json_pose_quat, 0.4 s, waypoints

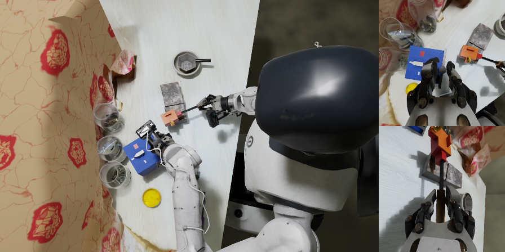R 304 -220 98, 87 12 -48, 45 -61 66, 23. L 451 -15 205, 58 -41 -71, -58 -81 0, 18. Camera 269 191 1206, 6 -27 -96, -98 -20 0
{"right": {"position": [0.304, -0.220, 0.098], "rotation": [0.178, 0.760, 0.405, 0.477], "gripper": 0.023}, "left": {"position": [0.451, -0.015, 0.205], "rotation": [0.116, 0.879, -0.282, 0.365], "gripper": 0.018}}

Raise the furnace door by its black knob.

{"right": {"position": [0.314, -0.270, 0.095], "rotation": [0.203, 0.776, 0.371, 0.468], "gripper": 0.000}, "left": {"position": [0.450, -0.014, 0.162], "rotation": [0.116, 0.881, -0.281, 0.362], "gripper": 0.000}}
